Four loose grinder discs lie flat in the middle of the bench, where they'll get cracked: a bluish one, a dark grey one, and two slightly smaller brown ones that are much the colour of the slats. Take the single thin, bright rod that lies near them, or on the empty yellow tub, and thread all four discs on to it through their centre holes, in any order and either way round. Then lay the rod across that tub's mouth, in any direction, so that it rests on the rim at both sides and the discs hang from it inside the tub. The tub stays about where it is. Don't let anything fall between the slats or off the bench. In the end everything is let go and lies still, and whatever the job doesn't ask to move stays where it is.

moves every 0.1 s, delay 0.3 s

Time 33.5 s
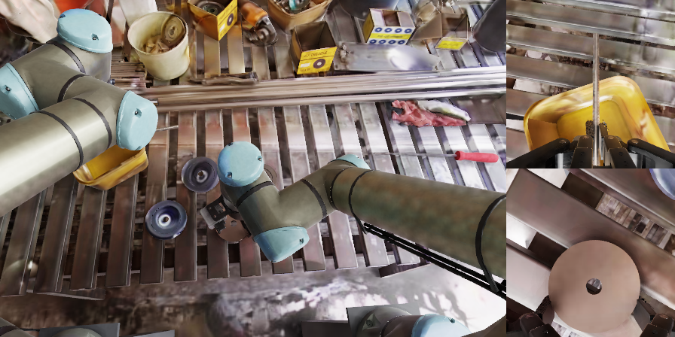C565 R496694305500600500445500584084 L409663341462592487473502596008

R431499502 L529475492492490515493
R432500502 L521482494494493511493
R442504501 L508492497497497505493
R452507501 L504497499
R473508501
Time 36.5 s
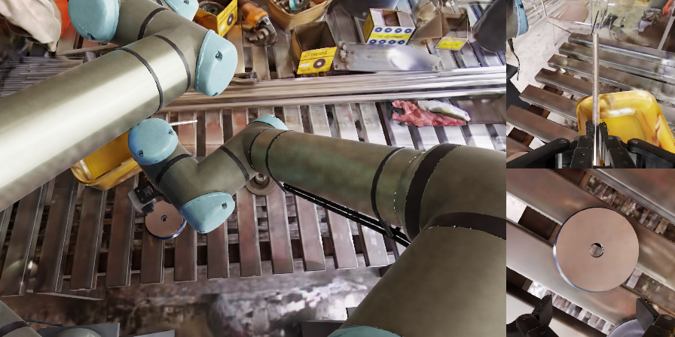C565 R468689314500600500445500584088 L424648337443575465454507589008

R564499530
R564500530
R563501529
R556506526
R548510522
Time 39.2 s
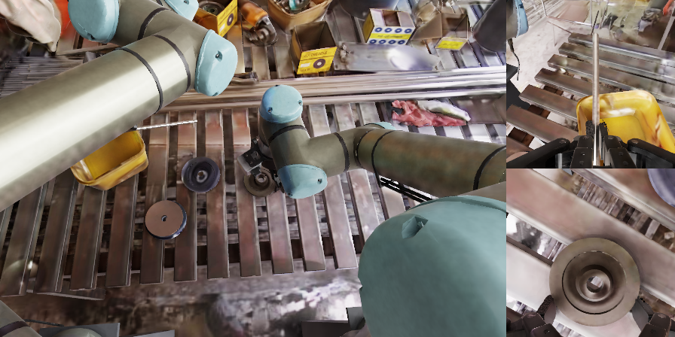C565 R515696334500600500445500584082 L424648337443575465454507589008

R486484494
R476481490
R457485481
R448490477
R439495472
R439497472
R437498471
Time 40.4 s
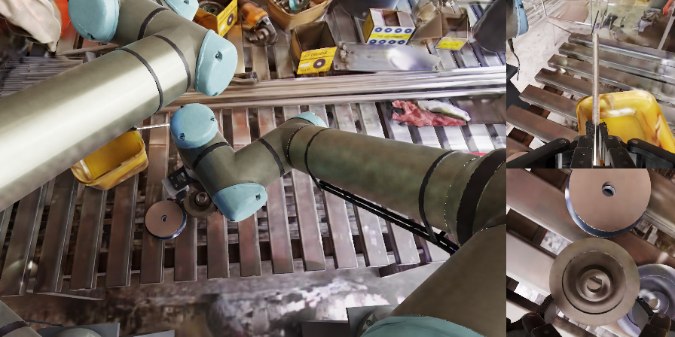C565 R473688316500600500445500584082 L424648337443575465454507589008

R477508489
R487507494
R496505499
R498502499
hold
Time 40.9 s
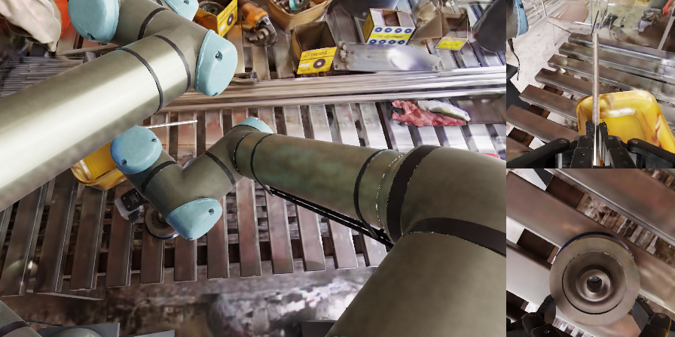C565 R457691308500600500445500584082 L424648337443575465454507589008

hold
R499500499499500500507
R499500499499500500507
R500500500500500500507
R501500501
R504498503
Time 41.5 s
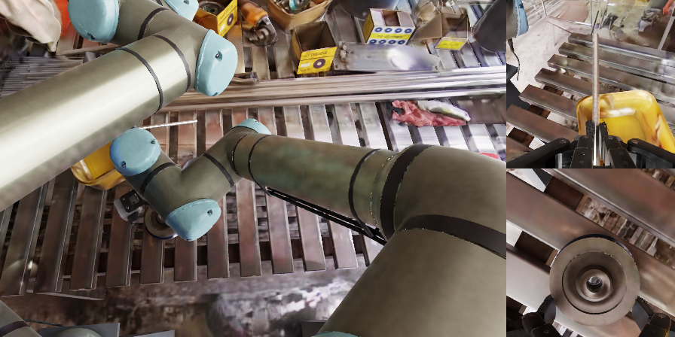C565 R456691308500600499445501584088 L424648337443575465454507589008

R505495504
R508488504500503501500
R509484502501507503500
R511485498503518507500 L500500501
R511489495505525511500 L501499501
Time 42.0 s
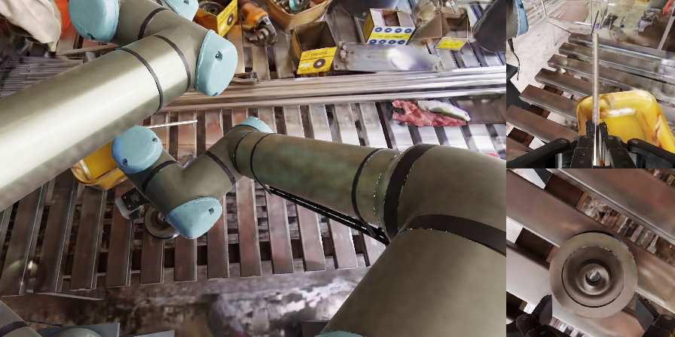C565 R458690309500600500446500584088 L424648337443575465454507589008

R512493491506532514500 L509496507498498503493
R512494490506534515500 L517493513495496507493
R512496490506536515500 L534486523488493517493
R512496490506535515500 L545480527483491524493
R512497490506535514500 L555477520477490531493
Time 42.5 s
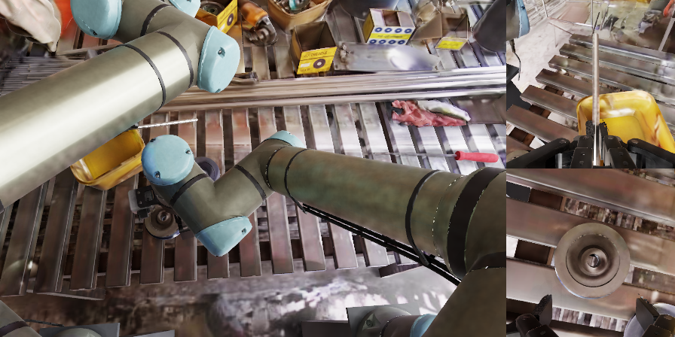C565 R463686306485598510483487598088 L427646339441572462452507588008

R512496489506535515500 L556477508475490534493
R512496490507536515500 L556478490472490537493
R513496490507535515500 L555478480472490538493
R513497490506535514500 L550485471473492535493
R513498489506535514500 L546492470476493532493
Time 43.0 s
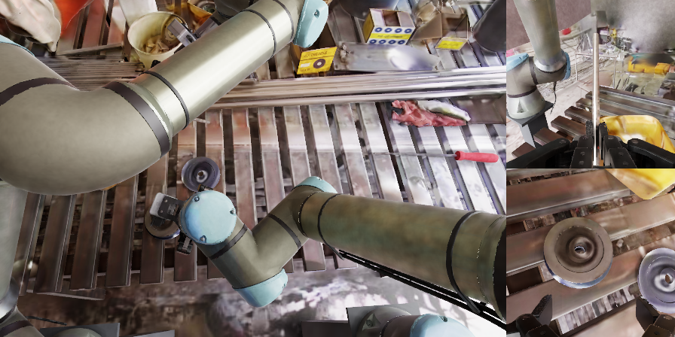C565 R468684301475591532542481588088 L450635345426521436436508576008

R513498489506535515500 L530501477483496521493
R513498489507535515500 L518505486490498513493
R513498490506534514500 L506505495496500504493
R512498490506532513500 L503503498
R510498492504524510500
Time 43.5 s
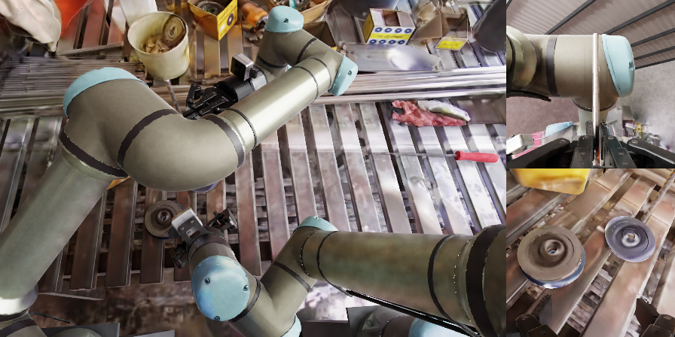C565 R474683297479581555587489549088 L467632333435468431427501568008

R506499495503517507500
R502499498501508503500
R500500499501503502500
hold
hold
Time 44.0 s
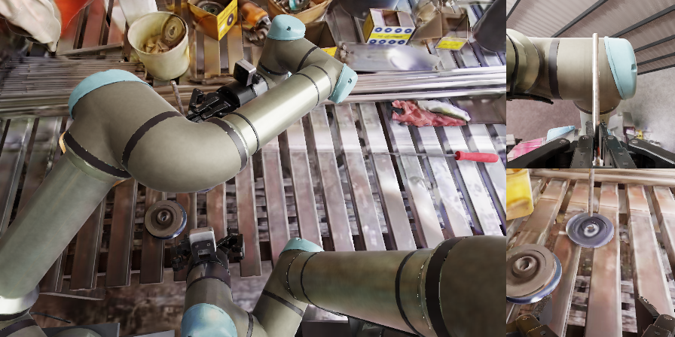C565 R478682294491574566599500514088 L468632333436466431427500568008

hold
hold
R504500502497496498500
R507500504495492497500
R516499510491483495500
R521500513488477494500
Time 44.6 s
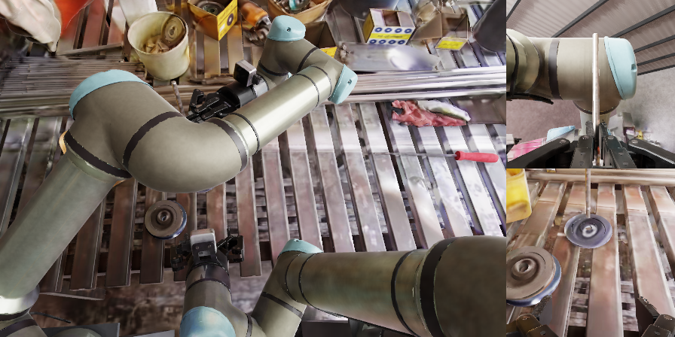C565 R478682294490575566599500516088 L468632333436466431427500568008

R527499517485471493500
R529499517484470492500
R530498517486469493500
R529498517487469495500
R528499517494470501500 L500501500
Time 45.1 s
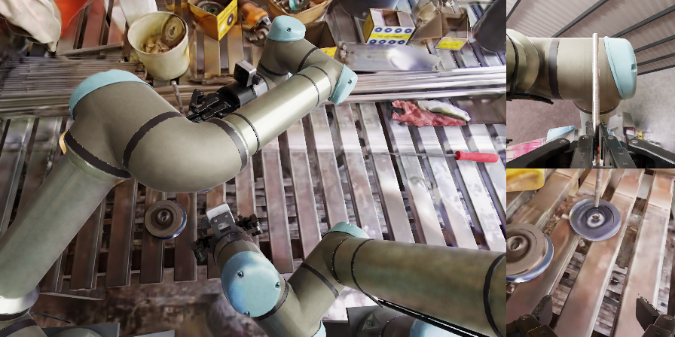C565 R488682299478588543586497551088 L468632333436466431427500568008

R527498518499471506500
R525499517505473512500 L500505501
R523498516506474514500 L500508501
R522498515507475515500 L500509502
R522498514507476515500 L500507501
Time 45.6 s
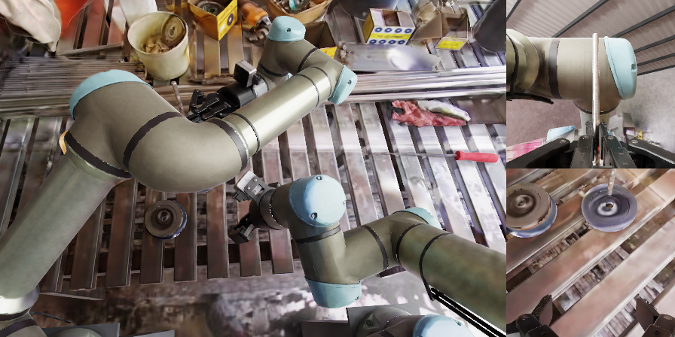C565 R501682306461590520552504585088 L468633333436466431427500568008

R521498513507478514500 L500504501
R519498512506480513500
R514498510504485509500
R510499508503490506500
R505500504502496503500
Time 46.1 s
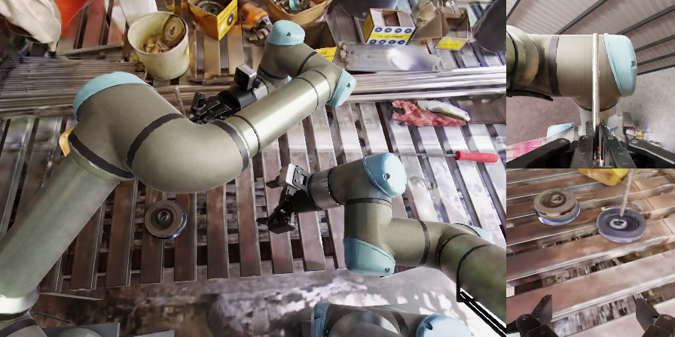C565 R510681312435576509517502599088 L468636333436466431427500568008

R502500502
hold
hold
hold
L500504501
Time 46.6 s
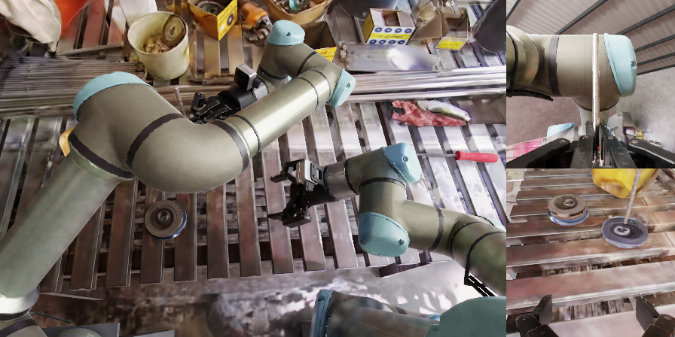C565 R513681313431572506508500600088 L468636333436466431427500568008

L499508503
L499507503
L499503501
hold
hold
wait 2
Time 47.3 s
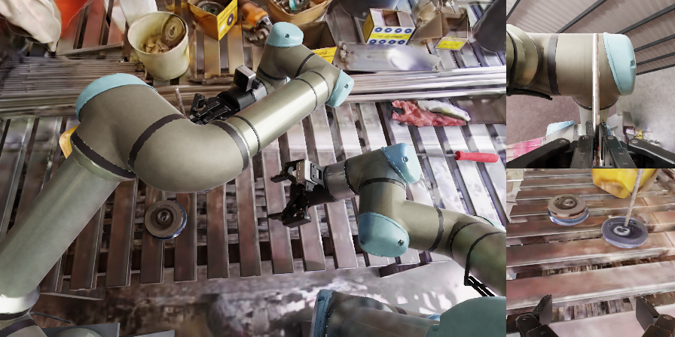C565 R513681313431572506508500600088 L468638334436466431427501568008

L500500500
L501501501
hold
L500502501
L500503500
L500504500
L500504500
L500504500
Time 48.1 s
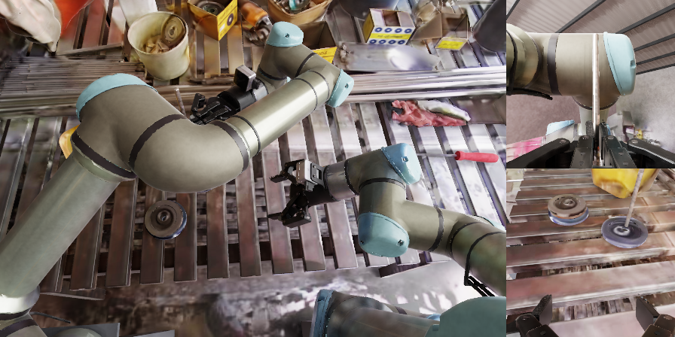C565 R513681313431572506508500600088 L468638334436466431427500568008

L500503500
L500504500
L500504500
L500504500
L500503500
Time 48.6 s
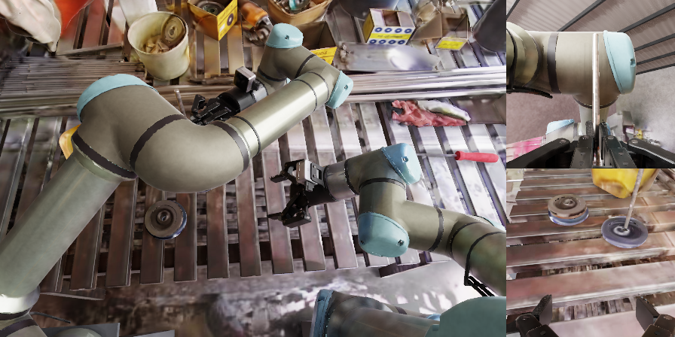C565 R513681313431572506508500600088 L468639334436466431427500568008

L500504500
L500503500
L500502500
L500502500
L500502500
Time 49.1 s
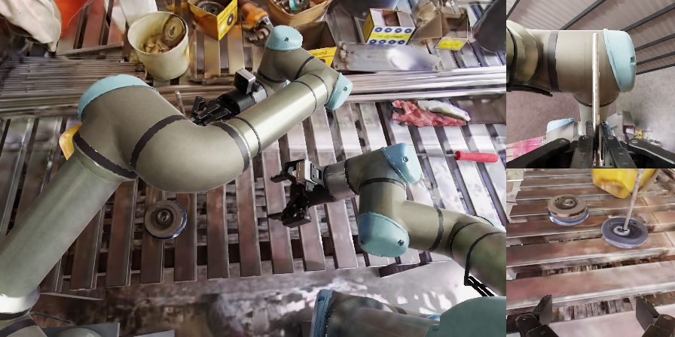C565 R513681313431572506508500600088 L468640334436466431427500568008

L500503500
L500502500
L500502500
L500502500
L500503500
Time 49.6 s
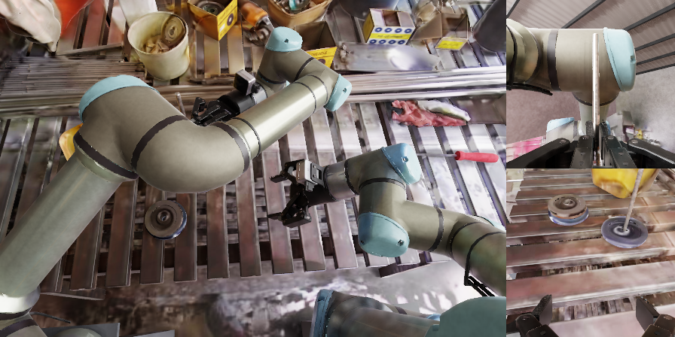C565 R513681313431572506508500600088 L468641334436466431427500568008

L500502500
L500502500
L500502500
hold
hold
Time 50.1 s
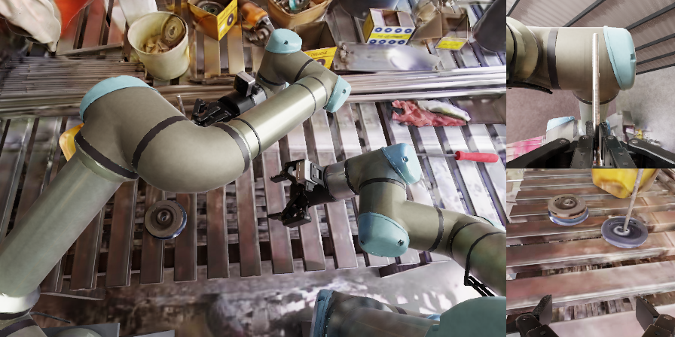C565 R513681313431572506508500600088 L468642334436466431427500568008

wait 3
R505500498 L501500497
R510500495500499500500 L501500493
R522500490500497500500 L502499485500499501493
R530500486500495500500 L503498479
R536500483500495501500 L503500477
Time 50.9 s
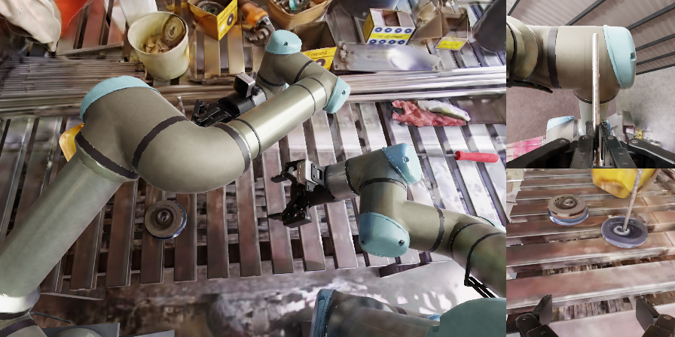C565 R514681313430572506508500600088 L468643333436466431427500568008

R535500483500495501500 L503503479502500499493
R527500487500497501500 L502513482505500500493
R520500491500497500500 L502522482509500500493
R510500496 L502533482514500501493
R505500498 L502538481517500501493
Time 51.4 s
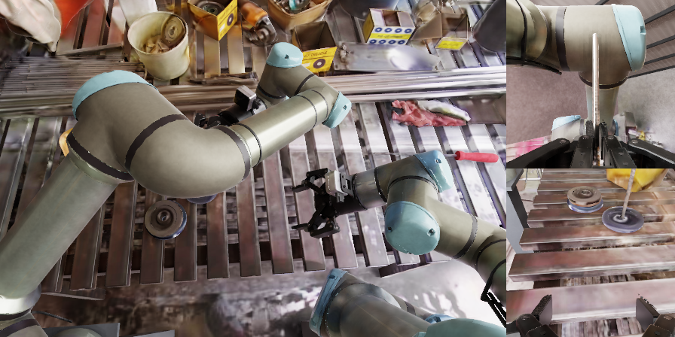C565 R528681305429571500501500600088 L469645324437467430426499567008

L502539483519500502493
L502537485518500501493
L502527486518500501493
L502519486517500501493
L502509485519500501493
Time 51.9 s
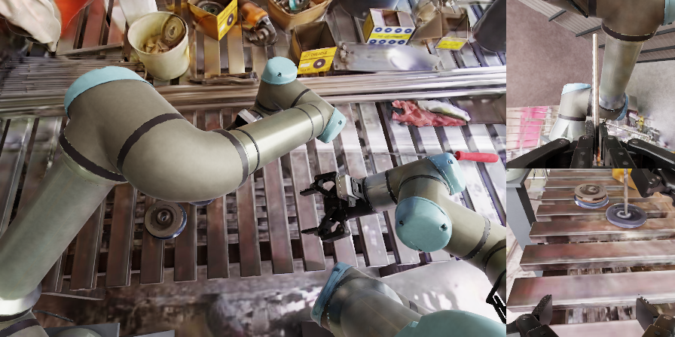C565 R531681304429571500500500600088 L469662316437484424426480565008

L502506484521500501493
L502505482524500501493
L502505481526500502493
L502507482527500502493
L502509483528500502493
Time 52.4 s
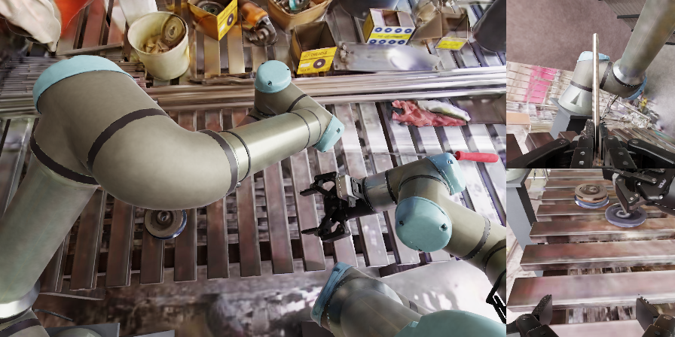C565 R531681304429571500499500600088 L470669309437507422427460555008

L502511485528500502493
L502512487528500502493
L502514490527500502493
L501516491528500502493
L501517494528501502493
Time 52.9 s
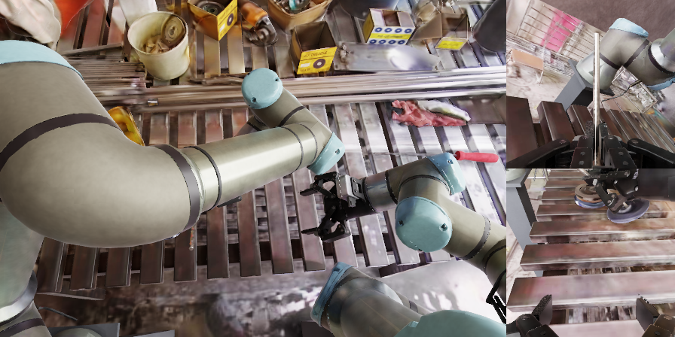C565 R531681304429571500499500600088 L470673301437538432428438533008

L501516495528501502493
L501511498527500502493
L501506499527499502493
L499491501522491505493
L497479501517484507493
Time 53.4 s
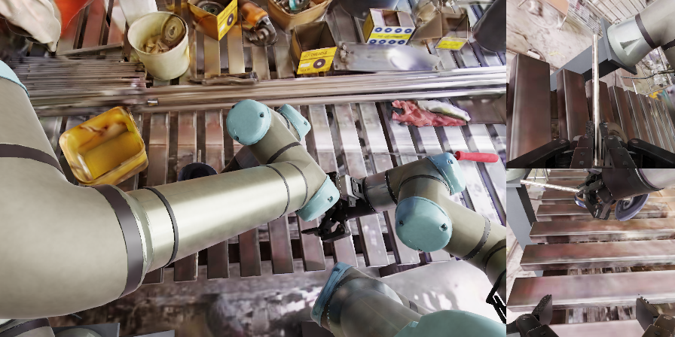C565 R531681304429571500499500600088 L470681298435561455431428503008

R499500500 L492468502510471511493
R498500500 L490465501508464513493
R489500500 L488469502508460518493
R481500499 L488476502509461522493
R468500498500499501500 L487480503510462526493
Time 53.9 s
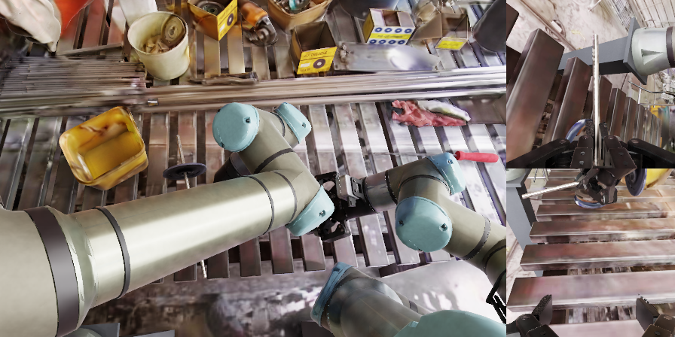C565 R531681304430571500499500600088 L468672298440563451447423465008

R462500498 L486481503511463527493
R456500497499498501500 L486481503511466530493
R456500497 L486481503511467531493
R456500497499498501500 L486480503510469533493
R457499498 L485480503509469534493
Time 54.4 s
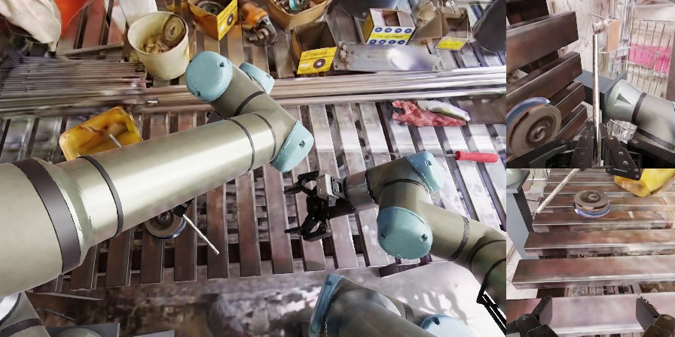C565 R517681305429571499498500600088 L462662299453553429510423437008

R457499497500498501500 L486480503508471536493
R456499498 L485481503507472537493
R458500498 L486482503507474537493
R459500498500499500500 L486482503506475537493
R470500498 L489491503505481530493
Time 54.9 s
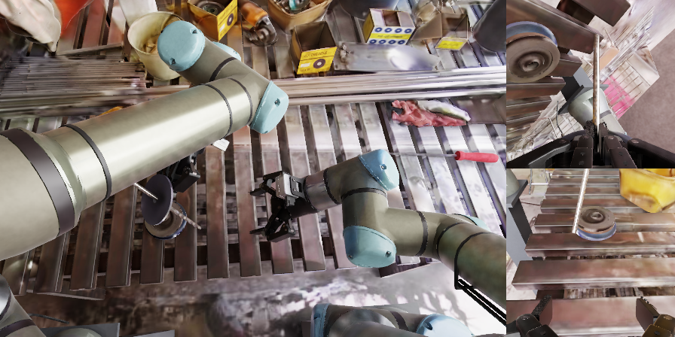C565 R497681304429570497496500600088 L455653300465541416574458448008

R478499498 L492499502503486523493
R491500499 L496507501501493512493
R496500499 L498508500500496506493
L499506500
L500502500
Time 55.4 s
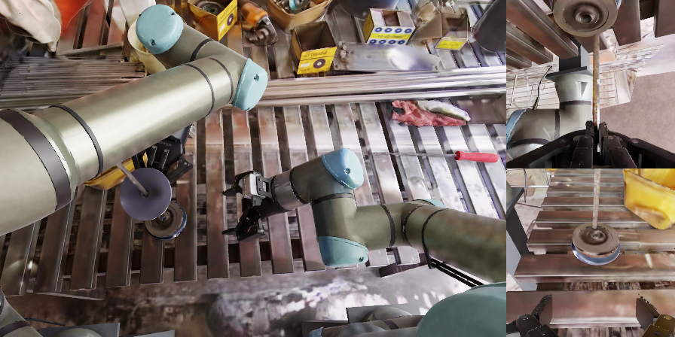C565 R485681304429570496495500600088 L450650301473534410596500471008

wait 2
L499502501
L498505502
L497507503
L497508503
L498505502
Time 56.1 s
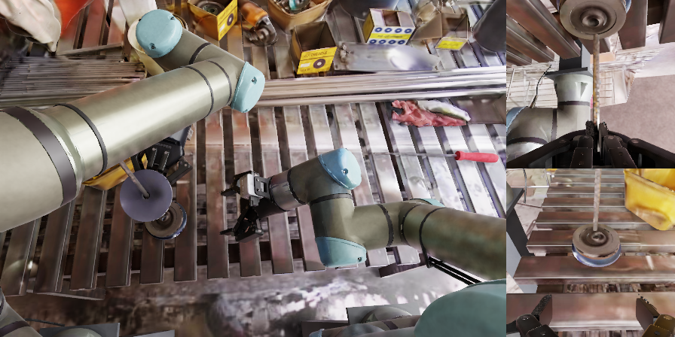C565 R485681304429570496495500600088 L450652302474534410596500472008

L499502501
hold
hold
L500501499
L500503498
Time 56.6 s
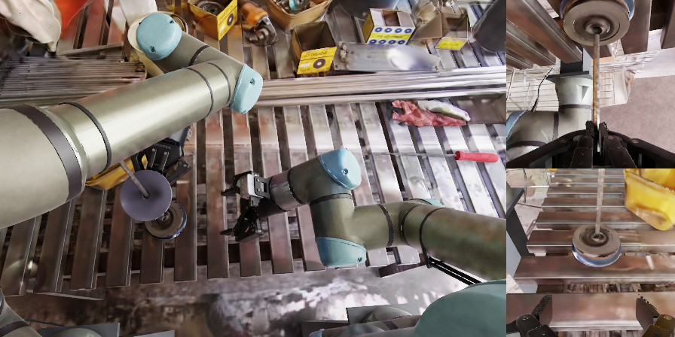C565 R485681304429570496495500600088 L449654302473534410596500472008

L500505498
L500505499
L501505500
L501505500
L501505500
L500505499
L500505499
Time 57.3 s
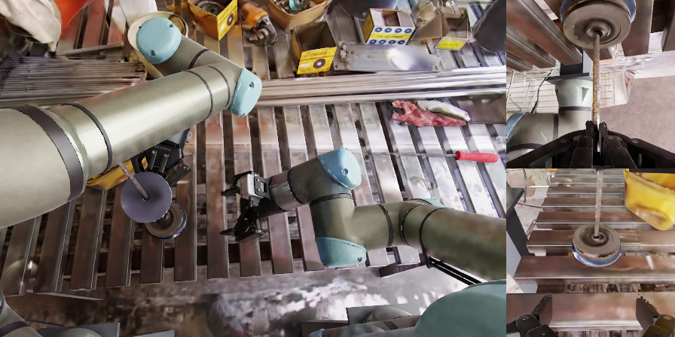C565 R485681304429570496495500600088 L449656302474534410596500472008

L500505499
L501505500
L501505500
L501505500
L501505500
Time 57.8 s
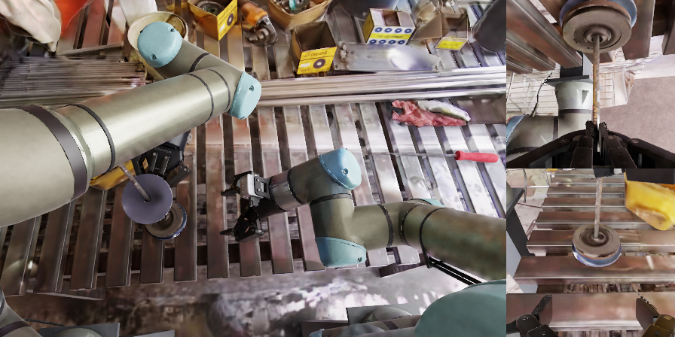C565 R485681304429570496495500600088 L449658302474534410596500472008

L501505500
L501505499
L500504499
L500504499
L500503500
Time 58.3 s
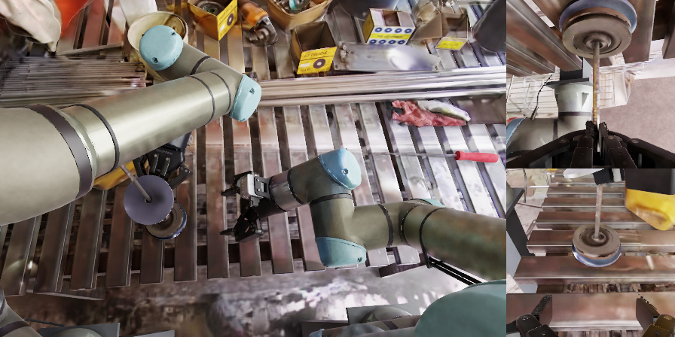C565 R485681304429570496495500600088 L449660302474534410596500472008

L501503500
L501504500
L500504500
L500504500
L500503500
